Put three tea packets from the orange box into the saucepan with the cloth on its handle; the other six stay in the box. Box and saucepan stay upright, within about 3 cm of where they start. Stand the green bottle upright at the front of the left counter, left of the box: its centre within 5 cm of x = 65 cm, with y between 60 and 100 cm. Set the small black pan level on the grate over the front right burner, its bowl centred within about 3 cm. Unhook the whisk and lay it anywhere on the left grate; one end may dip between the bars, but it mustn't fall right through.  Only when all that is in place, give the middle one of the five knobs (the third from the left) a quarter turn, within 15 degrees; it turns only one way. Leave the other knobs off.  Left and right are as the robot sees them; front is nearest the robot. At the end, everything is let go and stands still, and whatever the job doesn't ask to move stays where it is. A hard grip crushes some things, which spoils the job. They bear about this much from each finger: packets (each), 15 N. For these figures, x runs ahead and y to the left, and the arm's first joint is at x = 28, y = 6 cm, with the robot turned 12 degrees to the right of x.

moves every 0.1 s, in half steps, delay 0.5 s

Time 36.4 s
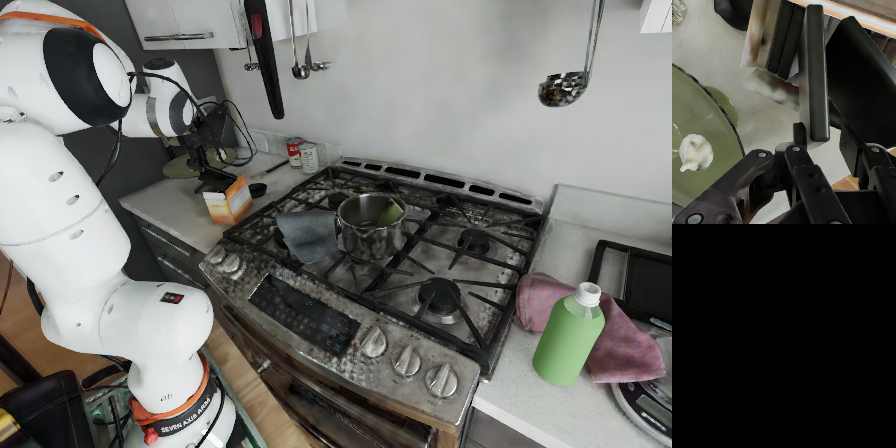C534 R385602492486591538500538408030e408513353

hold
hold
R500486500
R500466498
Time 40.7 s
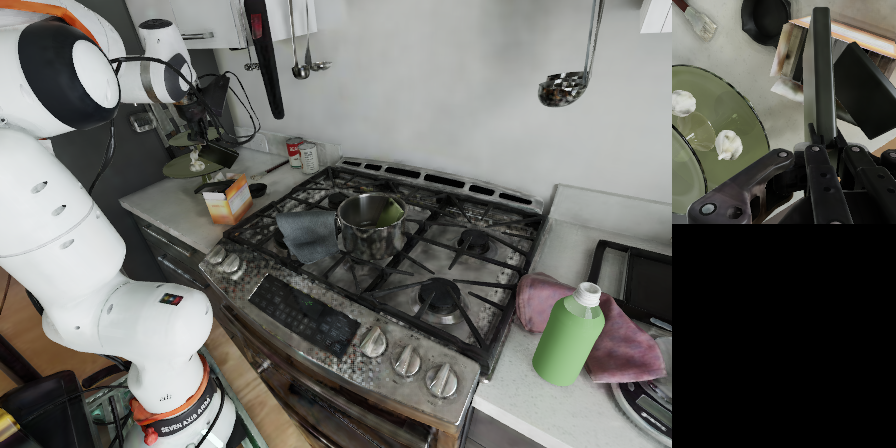C534 R395583491488592538496538408008e408512346

R651474380501544520500
R647478380501544522500
R645482383501544522500
R643484385503546522500
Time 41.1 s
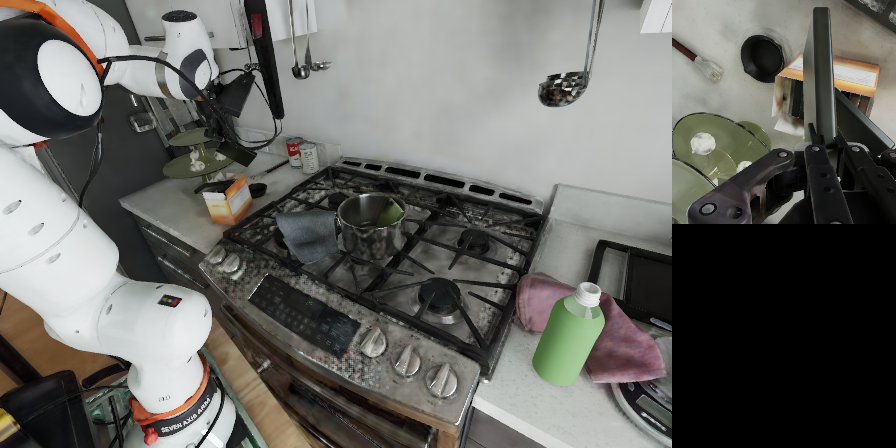C534 R416579483488590542475538411008e408511337

R641488385504546524500
R637490385502546524500
R637494383502546526500
R635498385504548526500
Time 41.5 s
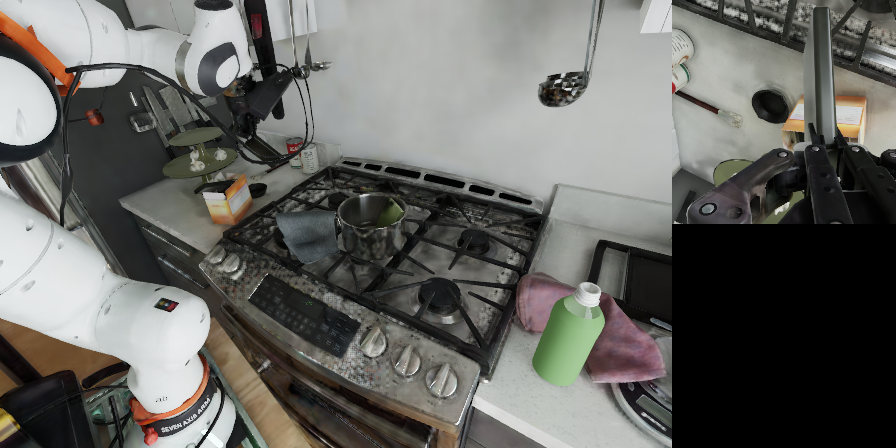C534 R438575470488588546455536418008e407512327

R633504385504548526500
R631508385504548526500
R625512390504548524500
R622514394504546524500
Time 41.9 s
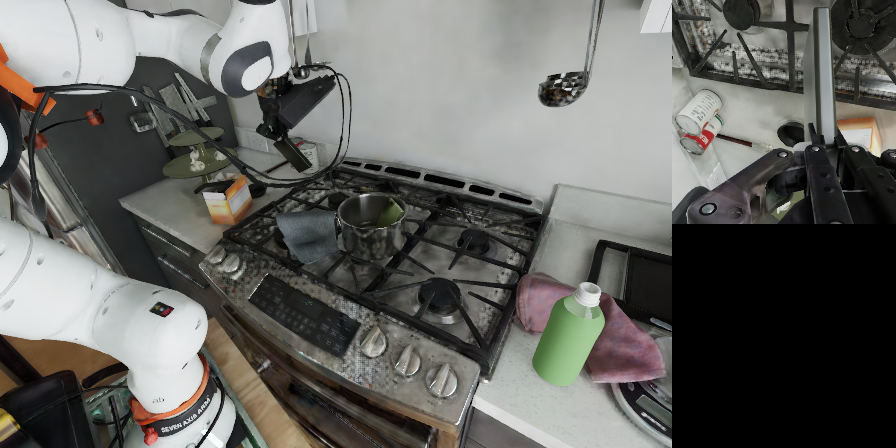C534 R461573454489586550434531432008e406513319

R597538414503538520500
R576564431501530518500
R544606461499520512500
R525638482498512506500
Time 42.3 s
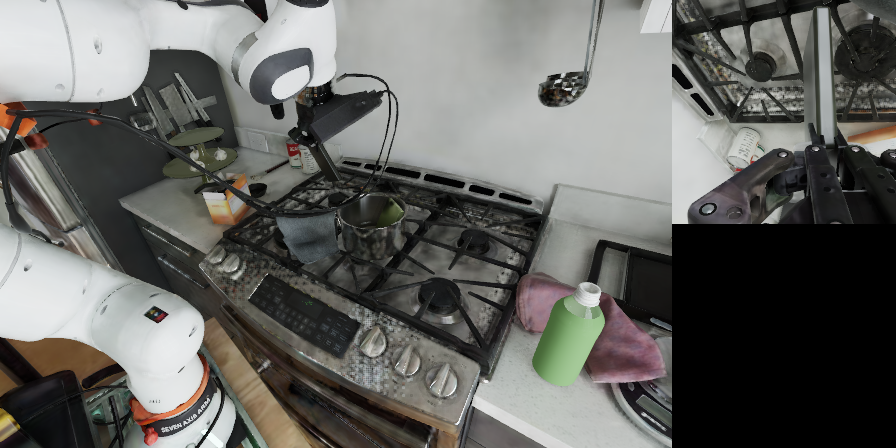C534 R484573438491583554416523450008e406514316

R512646495
R506642498
R504612500
R502584500
